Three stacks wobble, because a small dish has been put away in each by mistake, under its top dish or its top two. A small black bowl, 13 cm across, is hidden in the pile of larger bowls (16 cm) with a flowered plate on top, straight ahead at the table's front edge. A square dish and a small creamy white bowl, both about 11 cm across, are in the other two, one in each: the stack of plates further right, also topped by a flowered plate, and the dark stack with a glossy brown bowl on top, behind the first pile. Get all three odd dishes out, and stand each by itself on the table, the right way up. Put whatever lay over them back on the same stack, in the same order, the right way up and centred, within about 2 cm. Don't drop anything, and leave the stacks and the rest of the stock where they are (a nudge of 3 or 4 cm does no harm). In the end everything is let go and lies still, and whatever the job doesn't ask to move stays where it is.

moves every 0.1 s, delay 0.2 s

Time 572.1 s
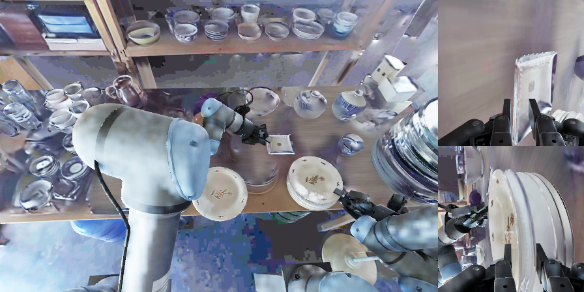C558 R611677310436535569524594476025 L557682368579561495561421501020

R509498490500505500500 L476432502501500500536
R509497490500505500500 L482428502501500500536
R509497490500505500500 L490436502501500500540
R509497491500505500500 L492447502500500499540
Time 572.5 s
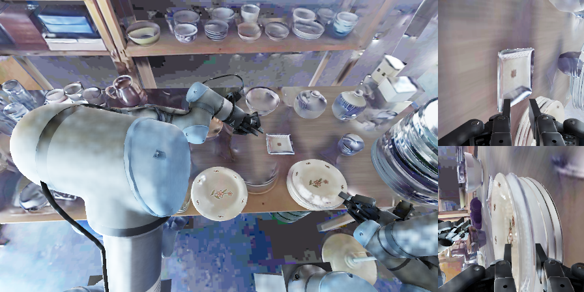C558 R614676307440535573523594474025 L547663368579561495562421501027

R506498495 L497471501500500499540
R503499498 L498485501500500499528
L500497501501500500515
L500498501
